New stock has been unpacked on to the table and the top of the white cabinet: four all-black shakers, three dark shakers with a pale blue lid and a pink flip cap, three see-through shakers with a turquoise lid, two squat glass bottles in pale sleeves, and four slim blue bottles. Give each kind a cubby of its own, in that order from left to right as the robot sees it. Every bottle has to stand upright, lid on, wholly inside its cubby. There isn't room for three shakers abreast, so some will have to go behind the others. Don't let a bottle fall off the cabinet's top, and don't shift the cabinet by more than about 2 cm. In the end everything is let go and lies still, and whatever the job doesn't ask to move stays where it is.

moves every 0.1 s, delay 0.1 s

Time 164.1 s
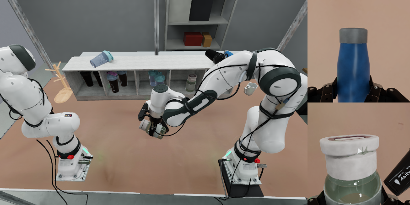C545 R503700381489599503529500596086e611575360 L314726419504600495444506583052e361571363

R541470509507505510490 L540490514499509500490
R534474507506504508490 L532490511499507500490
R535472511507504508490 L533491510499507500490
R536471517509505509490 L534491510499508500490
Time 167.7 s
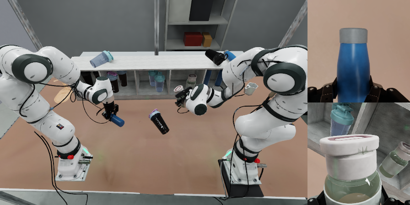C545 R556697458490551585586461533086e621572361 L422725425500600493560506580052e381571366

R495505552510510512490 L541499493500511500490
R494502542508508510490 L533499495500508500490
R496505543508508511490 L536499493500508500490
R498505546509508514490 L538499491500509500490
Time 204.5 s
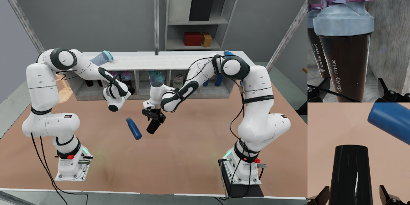C545 R501732420492599491412497548089e604602409 L444711507516523596599502484087e378593412

R510477499497501499500 L479476455497495501500
R511473499498501499500 L479477463494493506500
R512469499498501499500 L481479471489490511500e510466450
R510473498499498499500 L482479478485490515500e512467447
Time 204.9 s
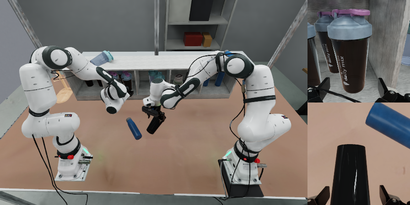C545 R501726421492599491412497548089e606599407 L441707496511528595599504487087e378586404

R509478496499494499500 L483476483483490517500
R505485494499491500500 L481473487482491517500
R500490493499489500500 L483469490482491515500
R495493493499489500500 L484466491483492513500
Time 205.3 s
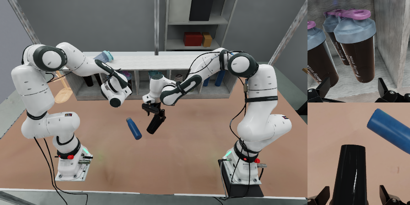C545 R501719422492599492409496541089e608596405 L437702491495544590598521495087e381578392

R490493495499488500500 L485465492485493511500
R484494497500488500500 L486465493486495509500
R479496497500488499500 L486466493487495508500
R476499496500487499500 L487466494487496507500
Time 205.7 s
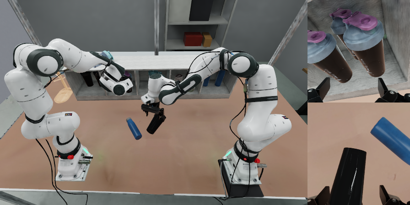C545 R499716420493599492404495529089e607596405 L433694489482557580594534497087e384574379

R473502496499487499500 L488465495488496506500
R472505497499487499500 L488464497489497505500
R472507499499487499500 L488463498490497505500
R471508500499488499500 L487462499490497505500
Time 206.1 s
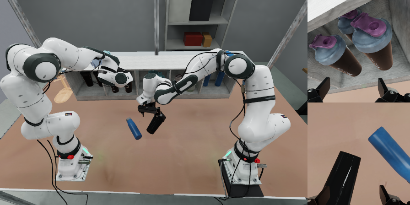C545 R492714418495600493401496515089e603599405 L429686488473566570590542495087e386572370

R471508500499488499500 L487460500490497504500
R471508501500488499500 L486456501489497505500
R472508501500487499500 L484453501488496505500
R473508501500488499500 L483450502486496506500
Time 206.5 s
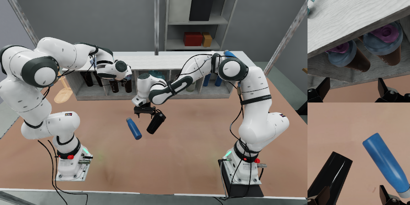C545 R484714417496600493400496502089e597604406 L424676488467572561588547491087e388571363

R475508501500489498500 L483449503485496505500
R479509501500491498500 L487457503487497504500
R481509502500492499500 L487459505487497502500
R483509502500492499500 L486460506485498502500
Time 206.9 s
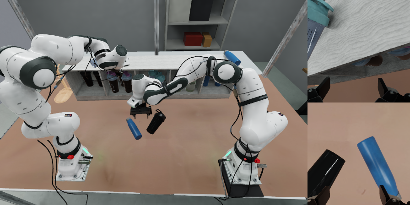C545 R478714416497600494401497490089e592608405 L418662490459577550584553486087e388571361

R483508502500492499500 L484459508483498501500
R487508503500495498500 L491470507487498499500
R487508503500495498500 L492475512486499498500
R486508502500494498500 L491478515484500497500
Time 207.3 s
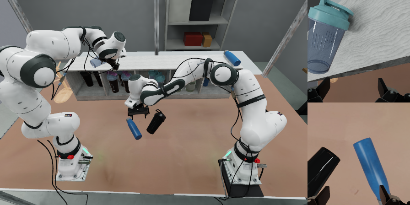C545 R474713415498600495402497482089e588611405 L411649492453579540580557481087e387571362

R485508502500493499500 L488475519481500497500
R487509502500494499500 L492481518485500496500
R487510502500494499500 L491482523484501494500
R487510503500493499500 L488484525483502493500
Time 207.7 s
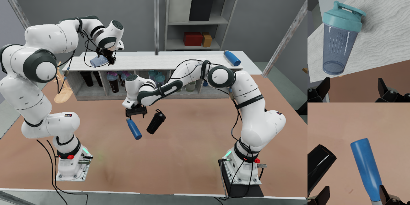C545 R470713414499600495403497476089e585614403 L406641495451582530578557474087e384572369

R486509502500493498500 L485481527482502493500
R486509502501492498500 L484483530482504491500
R486510502501492499500 L486487530483506490500
R487510502501493499500 L489493528484506489500
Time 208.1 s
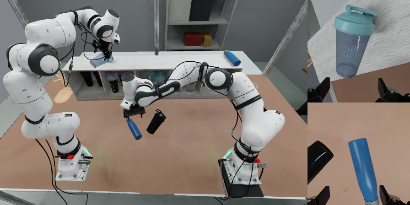C545 R467713414499600496405498468089e582616402 L398633501452586519577551463087e381574380

R490511503500495499500 L493496523486505490500
R492511504500495499500 L497499520488505489500
R493511504500495499500 L500500517490506488500
R494511504501495498500 L502501514491506488500
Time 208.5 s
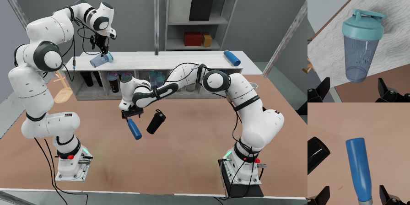C545 R464713413499600497408498461089e580618401 L393631508457590511577543452087e378577390

R494511503501495498500 L501501511492506489500
R494511503501496499500 L501501510492505489500
R495511503500497499500 L503501508493504490500
R496513504501494499500 L503502509492507486500
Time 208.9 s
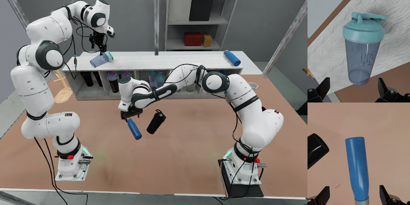C545 R462714413499600499410499457089e578620400 L392630511463592507576535445087e376580395

R496515504501491499500 L504503509490511482500
R497514504501493499500 L503503508491509484500
R497513503500496499500 L503503507494505488500
R498511504 L507503505496502491500
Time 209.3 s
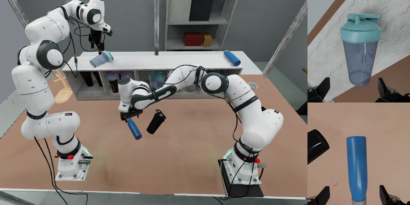C545 R462715413500600500413500450089e578621400 L390630512472596503574524437087e375581398

R498510504 L511503503497501493500
R498510504 L512502501498501494500
R498510504 L510501501498501494500
R499509503 L507501502499501495500
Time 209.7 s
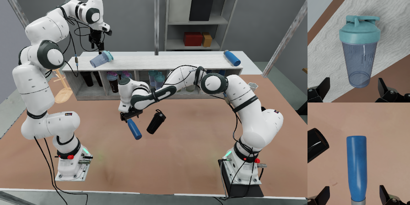C545 R461715413500600500414500449089e577621400 L391631513475597502574520436087e374582399

R499507502 L503501502499500497500
R499503501 L501502502
hold
R500497500
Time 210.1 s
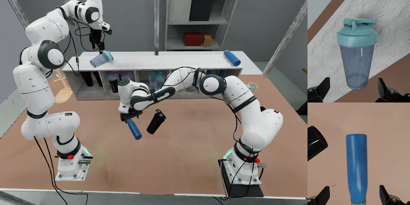C545 R461718414500600499414500450089e576624400 L392631513478598501574517435087e373583400

R501497499
R502498499 L500499498
R502499500 L500499498
R502499500 L499499498
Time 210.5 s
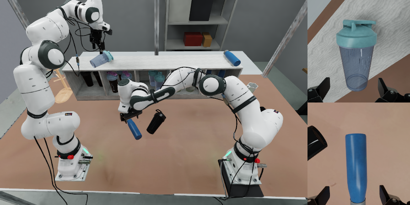C545 R460718414500600499414500450089e576624400 L393631513479598501574517435087e373583401

R502499500 L499499498
R502499500 L498499498
R502499500 L499499499
R502514499501500500490 L496514499
R501529499501500500490 L494528499
R501528499501500500490 L494528499
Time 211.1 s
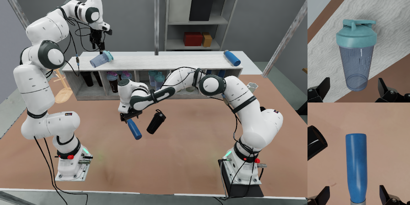C545 R461718414501600500414501449084e576624400 L392632513479598500574516435087e373583401

R498535497 L493534499
R495536497 L493533498
R494535497 L494531498
R494527497499501503500 L495522496502499502500
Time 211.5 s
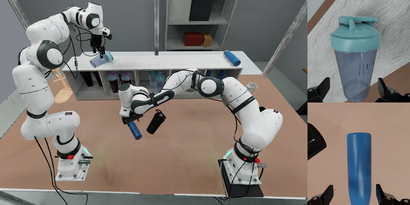C545 R462727414503600501414503448079e575627400 L390642514480598499574515434087e371583401

R493523498499501503500 L495518496503499502500
R493520498500502503500 L496515496503499502500
R493518499500502503500 L496514496503499502500
R493518499500502503500 L496513495503499502500
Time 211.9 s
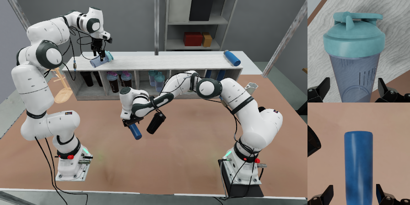C545 R462733414502600500415502448079e574630401 L389648514480598499574515434087e371583400

R493517498500502503500 L496512496503499502500
R493516498500502502500 L496511496503498501500
R493516498500502502500 L496511496503498501500
R492516498500502503500 L496511496503498501500
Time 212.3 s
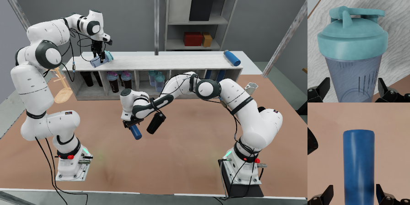C545 R463736414503600500415502448079e574632401 L389651514479598499573515434087e370583400

R491513499500502503500 L497508496503498502500
R491510499500502503500 L499505496503498502500
R491508500500503503500 L499503497503498502500
R491506500500503503500 L499501497503499502500
